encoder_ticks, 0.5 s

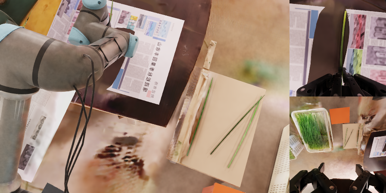R joints 46 -126 111 -95 -69 -42, 380 -329 598, 47 4 -88, -2 100 3, 88. L joints 97 -36 90 -143 -90 -8, 654 489 29, 0 0 -100, -26 97 0, 6. Camera 163 53 1363, 25 13 -96, 46 -89 0
2566,616,3315,966,1260,1573,88,3150,1636,3067,416,1019,1958,6

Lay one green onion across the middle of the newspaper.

2566,616,3315,966,1260,1573,88,3150,1638,3067,415,1019,1957,6
